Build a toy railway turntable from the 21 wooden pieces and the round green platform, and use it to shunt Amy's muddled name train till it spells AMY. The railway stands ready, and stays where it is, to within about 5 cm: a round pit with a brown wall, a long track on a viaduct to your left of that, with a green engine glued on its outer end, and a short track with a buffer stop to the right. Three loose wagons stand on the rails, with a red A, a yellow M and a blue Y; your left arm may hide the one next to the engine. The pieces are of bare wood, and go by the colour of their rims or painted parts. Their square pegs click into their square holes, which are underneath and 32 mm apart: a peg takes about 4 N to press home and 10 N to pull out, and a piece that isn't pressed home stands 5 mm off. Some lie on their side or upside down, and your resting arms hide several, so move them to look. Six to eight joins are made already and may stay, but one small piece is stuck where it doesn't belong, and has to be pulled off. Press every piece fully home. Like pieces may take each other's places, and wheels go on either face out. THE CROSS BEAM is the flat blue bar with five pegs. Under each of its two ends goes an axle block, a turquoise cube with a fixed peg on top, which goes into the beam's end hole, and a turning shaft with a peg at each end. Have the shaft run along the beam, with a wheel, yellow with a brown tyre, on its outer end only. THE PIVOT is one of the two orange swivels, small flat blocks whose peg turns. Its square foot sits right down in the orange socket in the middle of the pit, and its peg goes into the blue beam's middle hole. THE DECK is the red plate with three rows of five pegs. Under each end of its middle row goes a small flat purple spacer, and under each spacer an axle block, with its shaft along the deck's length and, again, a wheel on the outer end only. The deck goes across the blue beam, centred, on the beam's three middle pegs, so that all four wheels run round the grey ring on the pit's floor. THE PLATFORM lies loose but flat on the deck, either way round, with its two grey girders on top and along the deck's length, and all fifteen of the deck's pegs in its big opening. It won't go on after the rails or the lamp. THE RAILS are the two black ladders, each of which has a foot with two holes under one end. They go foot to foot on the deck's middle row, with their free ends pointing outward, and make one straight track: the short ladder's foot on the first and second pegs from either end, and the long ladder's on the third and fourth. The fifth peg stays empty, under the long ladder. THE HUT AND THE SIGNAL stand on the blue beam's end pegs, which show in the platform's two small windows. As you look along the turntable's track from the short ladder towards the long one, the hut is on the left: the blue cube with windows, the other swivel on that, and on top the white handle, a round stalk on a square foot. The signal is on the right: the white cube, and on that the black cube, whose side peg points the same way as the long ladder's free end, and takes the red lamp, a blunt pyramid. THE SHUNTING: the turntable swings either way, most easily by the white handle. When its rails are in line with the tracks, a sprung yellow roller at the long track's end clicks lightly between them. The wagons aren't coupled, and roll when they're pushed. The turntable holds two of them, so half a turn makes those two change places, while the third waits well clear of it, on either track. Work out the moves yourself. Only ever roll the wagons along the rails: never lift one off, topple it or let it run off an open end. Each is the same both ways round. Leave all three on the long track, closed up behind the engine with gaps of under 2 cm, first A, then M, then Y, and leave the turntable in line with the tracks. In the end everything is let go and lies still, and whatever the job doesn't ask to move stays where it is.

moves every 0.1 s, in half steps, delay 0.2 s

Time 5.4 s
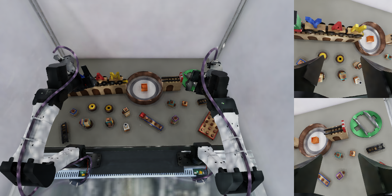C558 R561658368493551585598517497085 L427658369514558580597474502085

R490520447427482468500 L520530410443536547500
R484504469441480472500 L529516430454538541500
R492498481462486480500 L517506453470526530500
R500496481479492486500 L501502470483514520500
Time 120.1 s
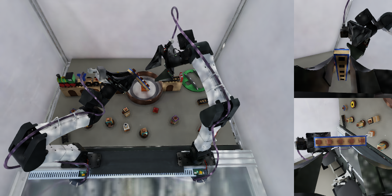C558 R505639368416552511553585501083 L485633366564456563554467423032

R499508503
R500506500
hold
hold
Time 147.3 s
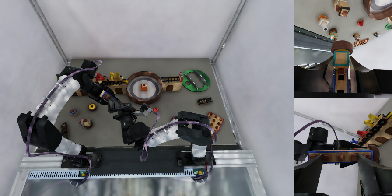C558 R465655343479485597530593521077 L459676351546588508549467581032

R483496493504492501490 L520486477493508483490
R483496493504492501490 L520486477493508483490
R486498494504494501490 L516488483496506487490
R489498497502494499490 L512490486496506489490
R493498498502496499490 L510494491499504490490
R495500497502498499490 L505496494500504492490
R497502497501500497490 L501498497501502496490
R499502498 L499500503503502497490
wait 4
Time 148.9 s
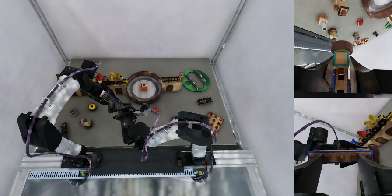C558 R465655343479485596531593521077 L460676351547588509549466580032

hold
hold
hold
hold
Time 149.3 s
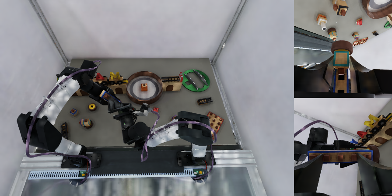C558 R465655343479485596531593522077 L460676351548587509548465580032

hold
hold
L500500500500500500514
L502500499500500500509
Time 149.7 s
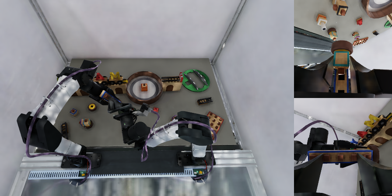C558 R465655342478485596531593522077 L460676351548587509549465580032

L501500497498500501507
R501504502 L498500494
R501504502 L491490492494498502500
R501504502 L484478488494498502500
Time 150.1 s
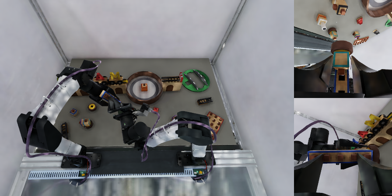C558 R465655342478484596530593522077 L460676351549587509550464579040

R500500500498502501490 L479466488494498502500
R502496499499502504490 L477456493
R528522502 L475454493497498505500
R553546502 L473458494495498506500
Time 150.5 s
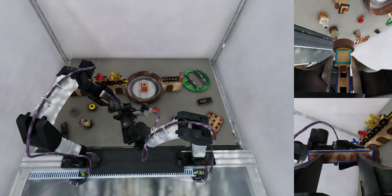C558 R465655342478484596530593522077 L458673350549587508551464579040

R585566505497502490490 L525492501493520517500
R600560507497500482490 L578526509487542527500
R616490510498500486490 L579538513487538525500
R622428508498500494490 L552536511489522520500
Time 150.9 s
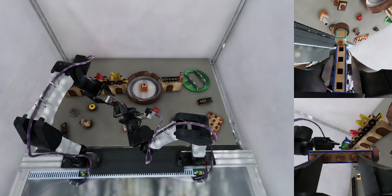C558 R474668342476488596540589521077 L459668351547588505557465574040

R625396503500500506490 L542548495493518523509
R630402501501500510490 L567558486494528529509
R605462501500498494490 L565556488494526527507
R577510499501494475490 L546546494494516521500
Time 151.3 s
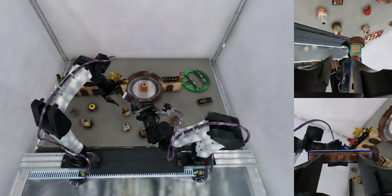C558 R495652343478485596532592521077 L470674350541591493572473564048

R541522538503498434490 L540558486496512522500
R519518576505502400490 L557572476499520525500
R531508608500506379490 L556568476501518523500
R548496613492504373490 L544556486500512519500
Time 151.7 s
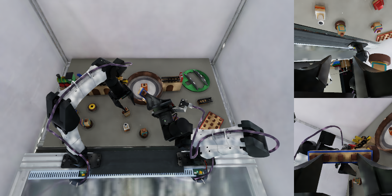C558 R507651348478487597547586522077 L479681346532593484582481554049

R582512596477498373490 L543566489504510520500
R611528581468496376490 L554588477507514523500
R637544552454492385490 L565614455504520528500
R653550526445490396490 L571628438501524529500
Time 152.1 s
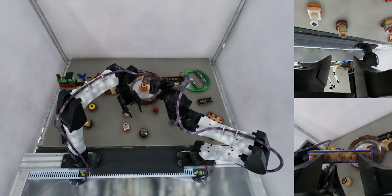C558 R519649368483505599586549512077 L488690341525595480589486543049

R658554491437486411490 L543606455501512523500
R656556464433482425490 L519580480503502518500
R645554428430478444490 L501550497504494513500
R635548403431478459490 L495530504504492513500
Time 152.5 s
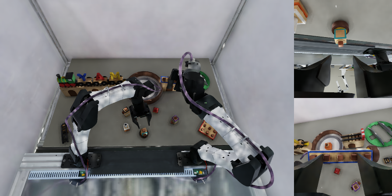C558 R545656373493538592599512503077 L497705330513595473596494528049

R612532388440482477490 L496522508504490513500
R595520381450484488490 L494520506504490513500
R566502410471492494490 L494520506502490514500
R551484440488498495490 L493520504502492514500
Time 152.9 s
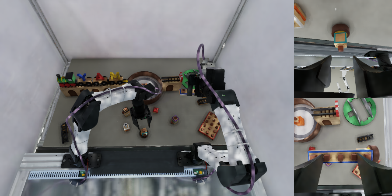C558 R567663360498567574600500502077 L497706330513596475596494528049

R523472472502496493490 L493518504502492514500
R510466491508494491490 L493518504502492514500
R508466500510496491490 L495516504502492512500
R509466501512498490490 L496512501500494508500
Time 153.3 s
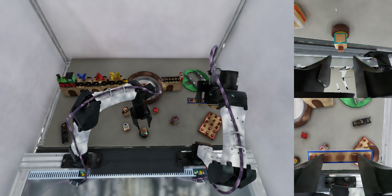C558 R572665352497574567600503502077 L497707331512596475595496530049

R509466503512500490490 L497504499
R510466505512500490490
R510470505512500490490 L501498496
R511480503508502493490 L501498496
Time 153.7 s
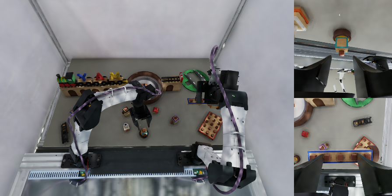C558 R572663352496573568600502503077 L496709331509597476594499533049

R509492501505502494490 L499498496
R508498504
R506500505
R504500505
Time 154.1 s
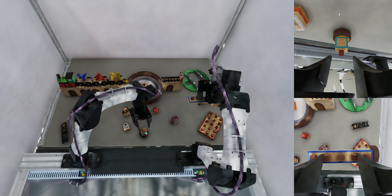C558 R572661352498571571600499504077 L496709331509597476594499533049

R504500505
R501500504
hold
hold
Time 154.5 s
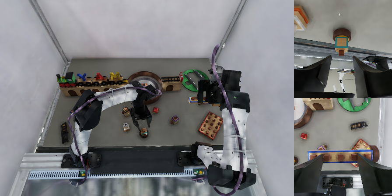C558 R573661352499570571600498504077 L496709331509597476594499533049

hold
hold
hold
hold
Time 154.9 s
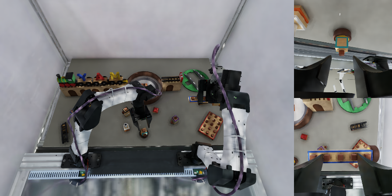C558 R573660353499570571600498503077 L496709331509597476594500533049

L504512501502500499500
L508524500503498497500
L510536497
L514540498505498494500
L520528502506498492500
L524524503506498492500
L521524502505498494500
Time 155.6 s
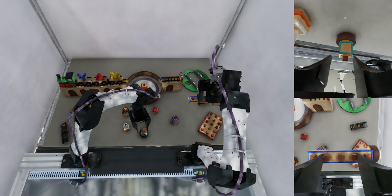C558 R573660353499570571600498503077 L495714329507596474595501532049

L521524502505498494500
L520520502505498496500
L517522501
L515522500
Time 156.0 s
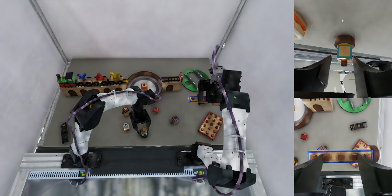C558 R573660353499570571600498503077 L495716328508596475595500532049

L512526498502496499500
L513524500
L513518502
L511514501500498500500
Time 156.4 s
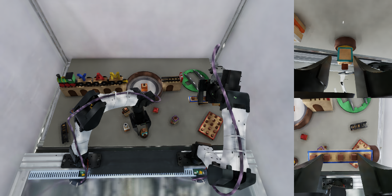C558 R573661353499570571600498503077 L495718327508596475595500532049

L511514501
L511512503
L511510503
L511508503
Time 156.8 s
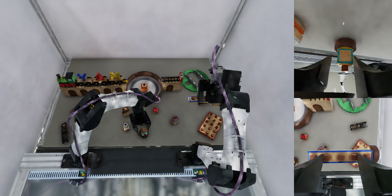C558 R573661353499570571600498503077 L495719327508596475595501532049

L511506503
L511506503501498497491
L512504505503498497491
L511500507503498497493
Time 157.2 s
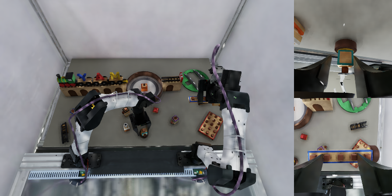C558 R573661353499570571600498503077 L495720327507596474595502532047

L508500504
L505500503
L503498503
L503498501499500498477
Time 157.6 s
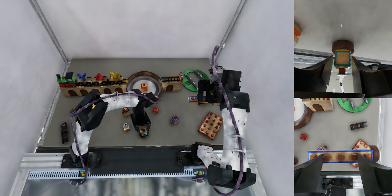C558 R573661353499570571600498503077 L496720327508596475594501533040

L503498501500500500477
L501498502500500500466
L501498502500500500469
L498498501500500500469
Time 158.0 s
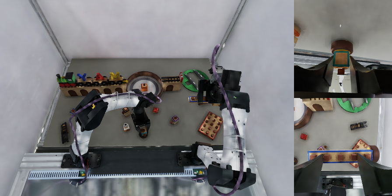C558 R573661353499570571600498503077 L497720328508597475594500533032

L498498501500500500469
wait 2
R464482547516462485490 L494482495499500503490
R430464593535424470490 L489466491495500504490
R392460617546398460490 L482446495495498504490
R368462623555388460490 L476434497495496504490
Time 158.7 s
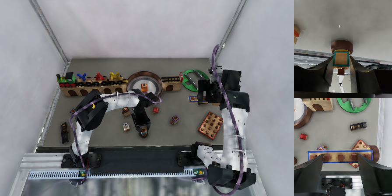C558 R571660355495568573599493513077 L497720328508597476594500533032

R351468601560390463490 L446412527494486500490
R341466583565392465490 L419392555494474495490
R330460559570394470490 L389386582497462490490
R324462546573396473490 L375390589498458488490
